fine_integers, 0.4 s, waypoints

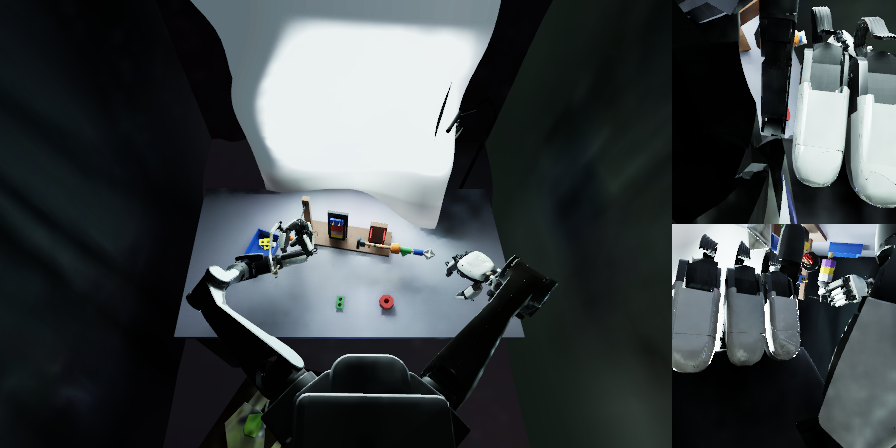R 343 -306 120, -23 71 -66, -91 -41 -12, 56, tips 42 117 75, 45 35 81, 22 79 11, 36 77 -2, 48 77 -19. L 499 198 183, 99 -16 0, -16 -99 -2, 24, tips 20 -98 80, 21 -47 81, 16 -73 18, 32 -72 8, 49 -71 -4. Camera -127 50 1248, 51 3 -86, 6 -100 0
34296,-30632,12028,-21030,12823,8410,5586,4151,11690,7458,4523,3512,8136,2247,7867,1091,3571,7747,-235,4751,7650,-1904,49862,19774,18304,21403,-1872,21507,2447,1982,-9757,8027,2070,-4654,8140,1561,-7307,1787,3203,-7223,761,4871,-7125,-355

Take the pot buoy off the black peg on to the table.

34314,-30629,12025,-21035,12815,8387,6005,4165,11606,7452,4523,3512,8136,2246,7866,1089,3571,7747,-235,4752,7650,-1903,43775,20243,19792,21244,-2580,21752,923,1982,-9758,8027,2070,-4652,8141,1561,-7307,1786,3203,-7223,761,4871,-7125,-355
